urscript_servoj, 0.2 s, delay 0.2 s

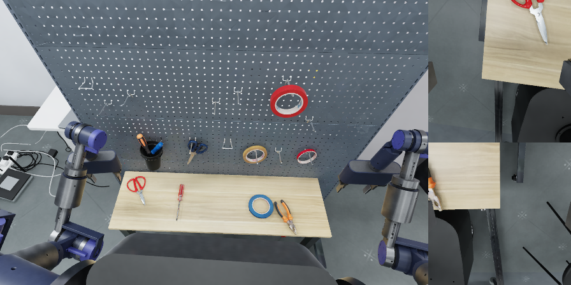R joints 118 -68 -67 -106 13 138 -5, 424 -486 269, 4 -1 -100, 0 -100 1, 90. L joints 61 83 -89 -105 -7 132 -28, 434 463 235, 4 5 -100, 16 -99 -4, 90. Camera -39 -3 1092, 62 4 -78, 6 -100 -1
servoj([2.0624, -1.1858, -1.1638, -1.8570, 0.2256, 2.4122, -0.0915]) # right
rq_move(1) # right
servoj([1.0591, 1.4561, -1.5465, -1.8392, -0.1200, 2.3125, -0.4811]) # left
rq_move(1) # left

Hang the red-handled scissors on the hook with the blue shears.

servoj([2.0695, -1.1876, -1.1687, -1.8533, 0.2230, 2.4124, -0.0896]) # right
servoj([1.1809, 1.4939, -1.4124, -1.6910, 0.1419, 1.9968, -0.8096]) # left
